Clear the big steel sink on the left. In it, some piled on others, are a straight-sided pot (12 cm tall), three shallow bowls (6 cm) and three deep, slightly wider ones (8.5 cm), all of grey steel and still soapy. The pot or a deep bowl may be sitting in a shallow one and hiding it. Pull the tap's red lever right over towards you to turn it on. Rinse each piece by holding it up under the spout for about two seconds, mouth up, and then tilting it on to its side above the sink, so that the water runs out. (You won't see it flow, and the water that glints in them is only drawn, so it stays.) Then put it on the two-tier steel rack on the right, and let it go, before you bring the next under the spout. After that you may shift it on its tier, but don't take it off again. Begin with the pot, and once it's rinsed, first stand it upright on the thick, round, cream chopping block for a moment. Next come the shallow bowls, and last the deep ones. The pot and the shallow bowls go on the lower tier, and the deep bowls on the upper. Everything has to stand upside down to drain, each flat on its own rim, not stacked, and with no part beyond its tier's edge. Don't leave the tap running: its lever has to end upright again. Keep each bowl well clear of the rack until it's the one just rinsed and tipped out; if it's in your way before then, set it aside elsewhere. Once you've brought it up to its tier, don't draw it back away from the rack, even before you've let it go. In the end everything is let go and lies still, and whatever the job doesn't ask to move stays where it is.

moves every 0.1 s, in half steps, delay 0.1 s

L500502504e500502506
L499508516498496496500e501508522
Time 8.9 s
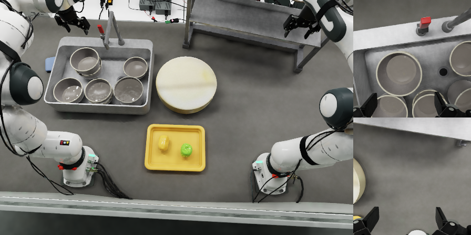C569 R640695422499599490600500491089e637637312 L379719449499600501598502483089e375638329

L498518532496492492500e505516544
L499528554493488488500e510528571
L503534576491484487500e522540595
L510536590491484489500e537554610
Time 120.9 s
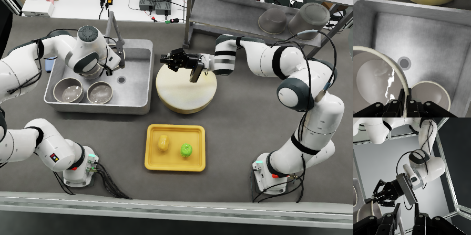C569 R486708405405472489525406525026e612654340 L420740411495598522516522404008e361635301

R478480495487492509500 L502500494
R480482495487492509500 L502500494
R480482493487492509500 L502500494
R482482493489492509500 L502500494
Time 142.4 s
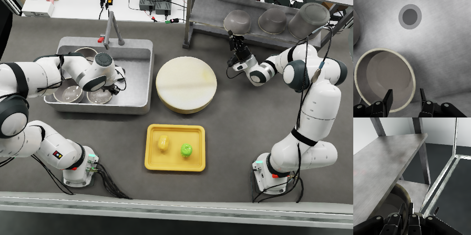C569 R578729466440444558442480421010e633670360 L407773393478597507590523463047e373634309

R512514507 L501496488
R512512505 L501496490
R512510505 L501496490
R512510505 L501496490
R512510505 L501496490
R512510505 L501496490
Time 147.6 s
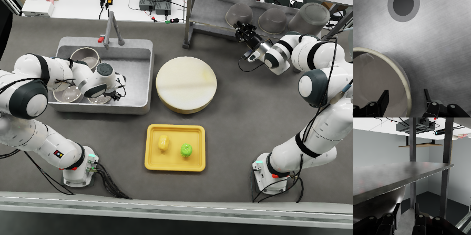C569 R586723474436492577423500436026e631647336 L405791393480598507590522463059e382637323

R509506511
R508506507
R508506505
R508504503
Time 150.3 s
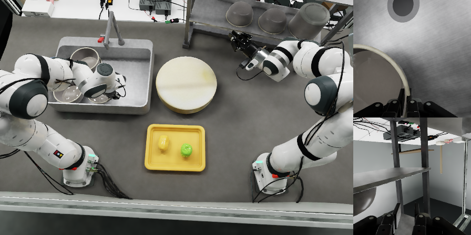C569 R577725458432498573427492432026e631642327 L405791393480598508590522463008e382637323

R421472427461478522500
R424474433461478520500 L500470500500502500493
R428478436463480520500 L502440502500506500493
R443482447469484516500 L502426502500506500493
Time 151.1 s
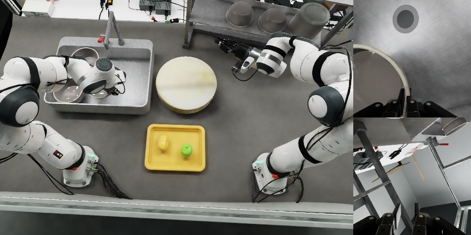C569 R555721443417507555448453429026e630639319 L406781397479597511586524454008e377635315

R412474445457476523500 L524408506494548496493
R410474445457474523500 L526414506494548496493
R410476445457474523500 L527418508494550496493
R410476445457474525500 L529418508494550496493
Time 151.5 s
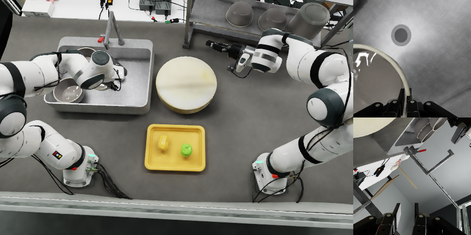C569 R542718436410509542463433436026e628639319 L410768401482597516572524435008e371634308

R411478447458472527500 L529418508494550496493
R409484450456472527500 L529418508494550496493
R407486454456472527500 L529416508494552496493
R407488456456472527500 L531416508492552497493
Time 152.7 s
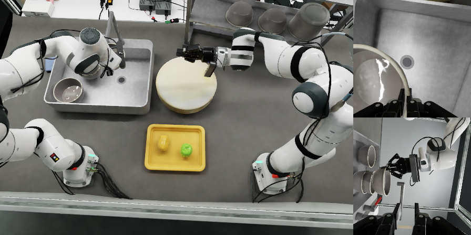C569 R503710415401490501510401491026e620646331 L419742412493597524518525405008e362635302

R411482461458474527500 L511486479494506494493
R422482469461478524500 L509486479494504494493
R435484478467482522500 L509486479494504494493
R455486489477490517500 L509486479494504494493
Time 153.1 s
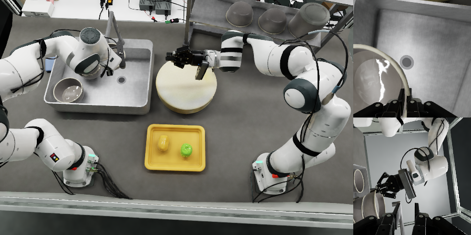C569 R491708408403480490519403514026e616651337 L419742412493597524517524405008e362635302

R464484494481494517500 L509486479494504494493
R468484494481496515500 L509486479494504494493
R468482494483496515500 L507486484494504494493
R470484494483496515500 L505488488
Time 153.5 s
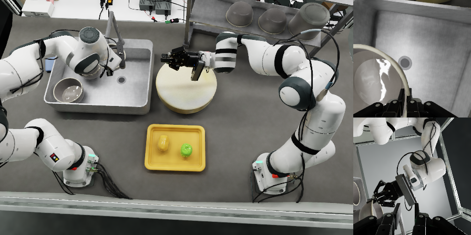C569 R486708406404474487522405523026e614654340 L420742411495597522516522404008e361635302

R472484496485498515500 L502492494
R474486496485498515500 L502496496
R474488496485498513500
R474488496485498513500
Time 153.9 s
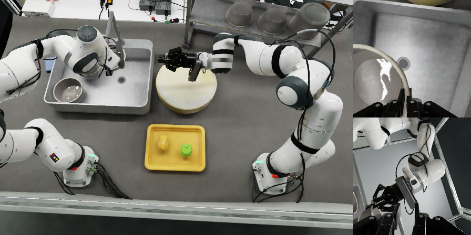C569 R483707404405471485524407529026e612655342 L420740410496598521516521404008e360635300

R480488499489500513500
R484488503491502511500
R490488505493504510500
R492488504495504508500
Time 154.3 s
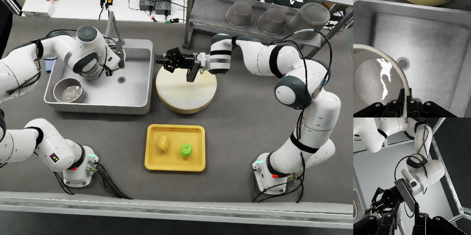C569 R481707403406469484525409533026e612657343 L420740410496598521516521403008e360635300

R492488504495504508500
R492490502495504508500
R492490502495504508500
R492490502495504508500
R492490502495504508500
R492490502495504508500
R494494500496502506500
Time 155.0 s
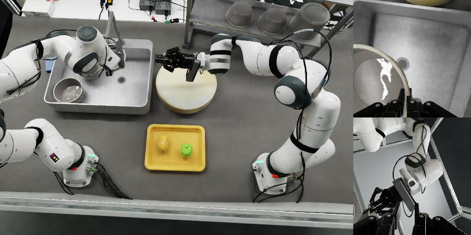C569 R481706404407467485526410533026e611657343 L420740410496598520516521403008e360635300

hold
hold
R502500506
R504500506
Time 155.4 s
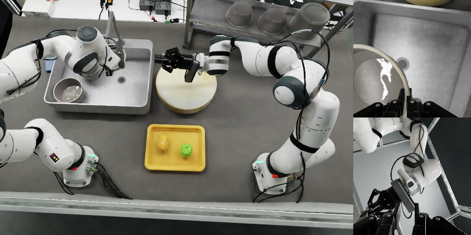C569 R480706403407465486528411535026e611657343 L420740410496598520516521403008e360635300

R502500504
hold
hold
hold
R502500502502502500534 L515512479505500510493
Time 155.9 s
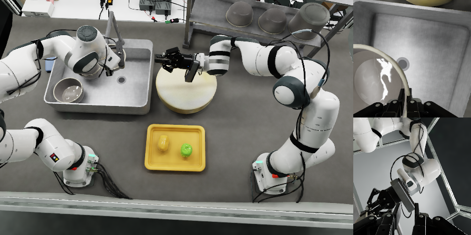C569 R480705403407465486528411535026e611657343 L420740410496598520516521403008e360635300

R500500502502502500534 L529522456507502518493
R500500500502500500533 L542532437512502525493
R500500500502500500520 L542538431520504537493
R500500500502500500508 L538540434525506545493
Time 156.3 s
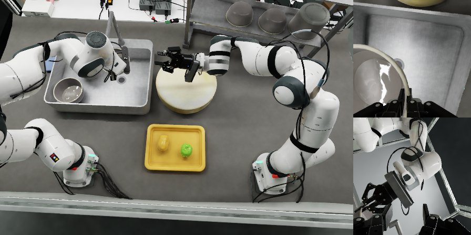C569 R480705404407465487529411535056e611657343 L426742403490597522513523403008e362635299

L529530450529508548493
L524522470531510548493
L517512491533512548493
L512502507533512548493
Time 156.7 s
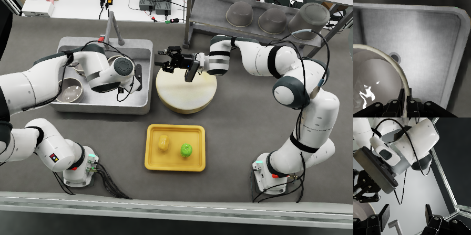C569 R480705404407465487529411535060e610657343 L431745392469589534501536407008e367635298

L513492517535514548493
L515486523535514546493
L516482525535514546493
L516480527535516546493
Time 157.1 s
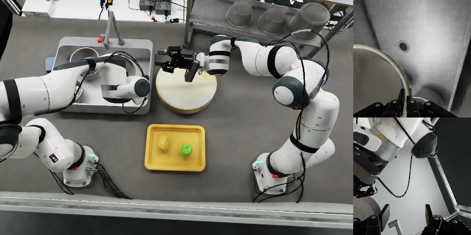C569 R480705404407465486528411535060e610657343 L431743390452574548486547413008e374634301

L516474529535516546493
L516472531535516546493
L514466533535518546493
L514464537535518544493
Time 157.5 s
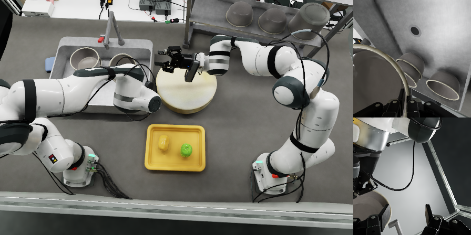C569 R480705404407465486528411535060e610657343 L430738391440553560468553422008e382635304

L514462537535518544493
L514460537535520544493
L514460535535520544493
L516460533535522544493
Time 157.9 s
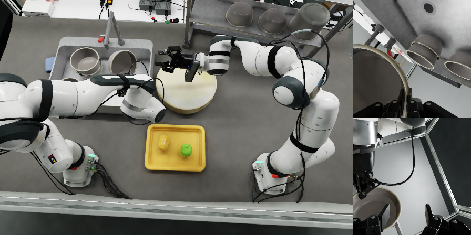C569 R480705404407465486529411534060e610657343 L429730394435528570450554432008e389636308

L516462533535522544493
L516462531535522546493
L516464529535524546493
L514466529533524546493
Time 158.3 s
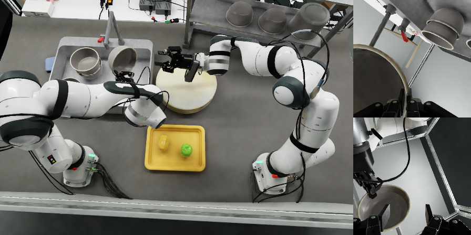C569 R480705404407465486529410534060e610657343 L429722397436502576434550443008e395638311

R472492502 L515482523524522533493
R444482503 L517496517515518519493
R440482504 L517502513509516509493
R425478511 L519502511506514506493
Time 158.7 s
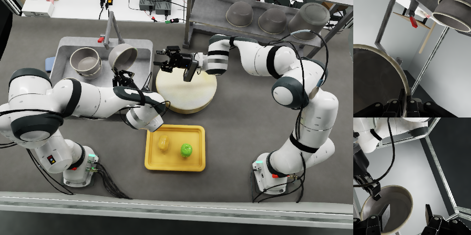C569 R477704403408465485529410533060e609658343 L429719399440485578425543450008e400640315

R415476515 L517500511506514504493
R431480520494504498500 L517502511504514504493
R429478522492504498500 L517504513504514504493
R433478526490504499500 L517504513504514504493
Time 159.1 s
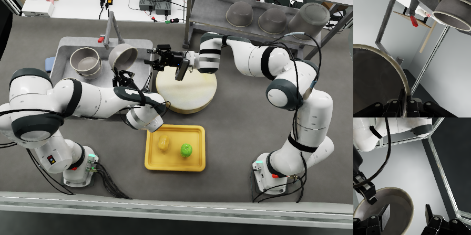C569 R467701402408466484529409531060e605661344 L429718399440485578425543450008e400640315

R446482527490502499500 L517504513504514504493
R448482527490502501500 L517504513504514504493
R454484527490502501500 L517504513504514504493
R456486527490502499500 L513506509504512502493
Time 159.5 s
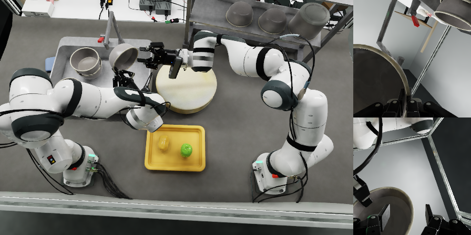C569 R460699404408465484529409530060e601664345 L430718399441484579424543452008e400640315

R463488524490502499500 L508508507502508500493
R467488522490502499500 L504510506
R471488520490502499500 L504508506
R473488520490502499500 L502508508
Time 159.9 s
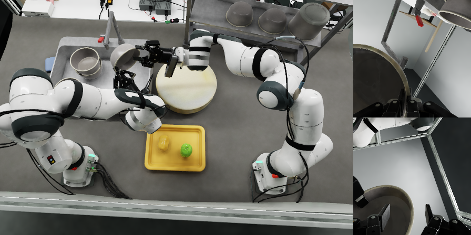C569 R455697405408465484529409531060e599667346 L431718399444482581421542455008e400640314

R473488520490502499500 L502508508
R473488520490502499500 L502508506
R475490520490502497500 L502508506
R481492517490502497500 L504508506
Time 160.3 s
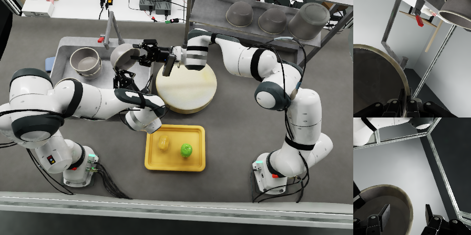C569 R453696406408465484529410531060e597668346 L431718399444482581421542455008e400640315

R487494517492502497500 L504508506
R491494515492502498500 L502508506
R493496514492502498500 L502508506
R493496512492502498500 L502508506
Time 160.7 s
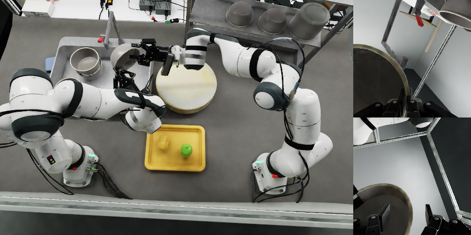C569 R451696406408465484529410531060e596669346 L431718399444482581421542455008e400640315

R493496512492502498500 L502508506
R495494512492502498500 L502508506
R495494512492502498500 L502508506
R495494512492502498500 L502506504
R495494512492502498500 L502504502
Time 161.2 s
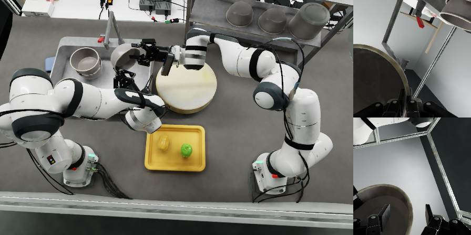C569 R451696406408465484529410531060e596669346 L431719400444482581421543456008e400640315

R495494512492502498500
R495494510492502498500
R497494508494502498500
R498496506
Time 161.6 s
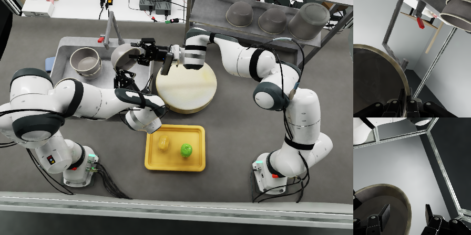C569 R451696407407465485528410533060e596669346 L431719400445482581421543456008e401640315

R500498506
R502498506
R502498506
R502498506
R502498504
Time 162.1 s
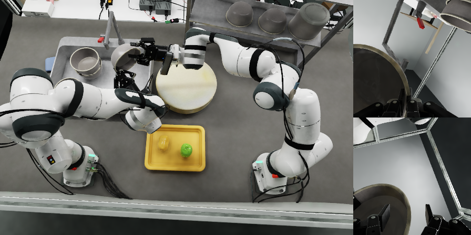C569 R450696407407466486528410534060e596669346 L431719400445482581421543456008e401640315

R502498504
hold
hold
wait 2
R500500500500500500460
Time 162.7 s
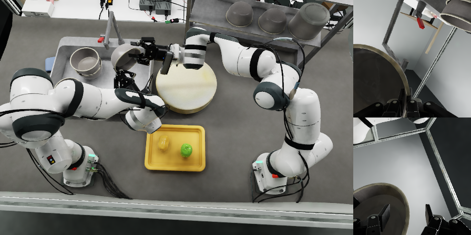C569 R450696408407465486528410534060e596669347 L431719400445482581421543456008e401640315

R500500500500500500460
R500500500500500500460
R500500500500500500460
R500500500500500500473
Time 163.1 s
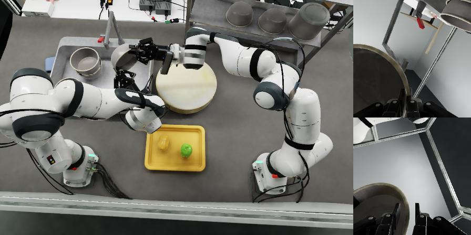C569 R450696408407465486528410534024e596669347 L431719400445482581421543456008e401640315

R502500500500500500481
R502496500500500502491
R502496500500500502490
R502496500500500502490
R502496500
R502496500
R502496500
R502496500
R502496500
R502496500
R502496500
R502496500
R502496500
R502496500
R502496498
R502496498
R502496498
R502496498
R502496498
R502496498
R502496498
R502496500 L498502498500500500539
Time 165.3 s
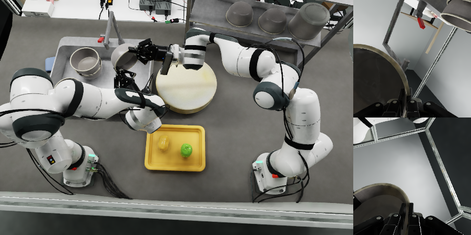C569 R450696408407465487529411535010e596669347 L431719400445482581421543456008e401640315

R502496500 L498502498500500500539
L498502500500500500539
L496500500500500500527
R498508496 L494498502500500500515
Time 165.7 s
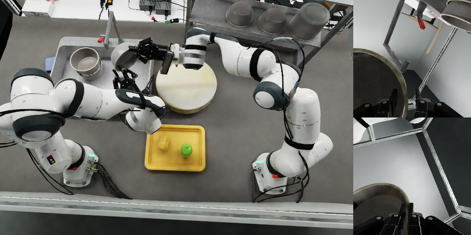C569 R451695409408463487531412536010e596669347 L432719400445482582421543457038e401640315

R498508494 L492496504
R498508492 L492496504
R498508492 L490496505
R498508494 L490496505
R498508494 L492496504
R498508494 L492494504
R498508494 L492494504
R498508494 L492494504
R498508494 L492494504
R498508494 L492494504
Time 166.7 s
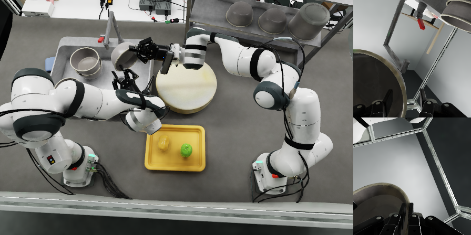C569 R451695409408463487531412535009e596669347 L432720400446482582421543457047e401640315

R498508494 L509500481
R498508494 L525506456
R498508494 L527504456
R498508494 L535506452
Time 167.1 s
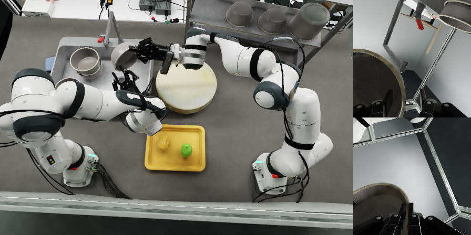C569 R451695409408463487531411535009e596669347 L433720397446483582421542456047e402640314

R500506496 L533508456
R502504526 L523512458502496496500
R503504556 L513516459500494494500
R510504569508502498491 L497520478491492485500
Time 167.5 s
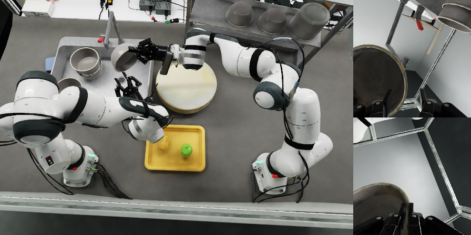C569 R451696409407464488530411534009e596670347 L436721389446483583420542457047e403640313

R515504573510506497491 L482520497484492475500
R530512564518514497491 L469522516476490465500
R543518551526522496491 L458516529469490458500
R559522542536530496491 L448510535467488454500
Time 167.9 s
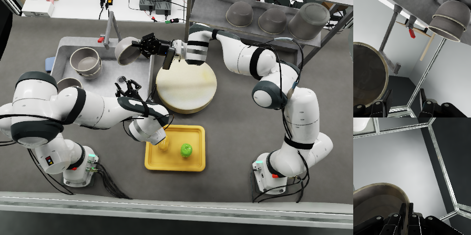C569 R454697418406467490530408526009e597671348 L435726387442494582426545451047e401640311

R570522536538534496491e544458491 L440504538465490454500
R580518533538538496491e549446483 L438504534465492454500
R586510531538538498491 L438508532465492456500
R588508527538540498491 L434512530465494456500
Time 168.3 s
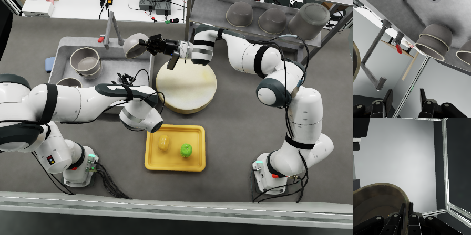C569 R462702424404471498529404501009e601668349 L428729393439521576440551438047e387636306

R588508525538540498491 L434516530465494458500
R588510523538540498491 L428520535465494458500
R588510525538540496491 L426522535465494458500
R590510526538540498491 L422524537465494456500
